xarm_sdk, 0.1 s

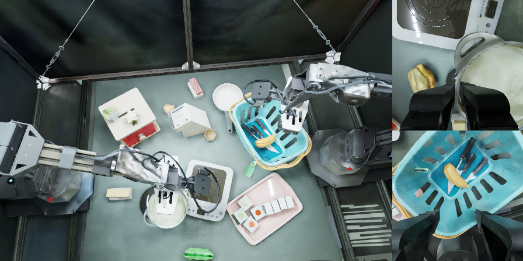R 80 -251 203, 1 0 -100, 94 -35 1, 44. L -69 105 114, 1 2 -100, -99 14 -1, 1. Camera -202 22 878, 38 -2 -93, -9 -100 -2
right.set_servo_cartesian([79.8, -251.3, 203.1, 179.4, -0.5, 69.5])
right.set_gripper_position(599)
left.set_servo_cartesian([-69.0, 105.2, 114.1, -179.6, 0.9, -97.8])
left.set_gripper_position(16)

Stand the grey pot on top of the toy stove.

right.set_servo_cartesian([79.8, -251.4, 203.2, 179.5, -0.4, 69.5])
right.set_gripper_position(606)
left.set_servo_cartesian([-47.8, 66.8, 118.3, -179.5, -0.5, -98.5])
left.set_gripper_position(0)
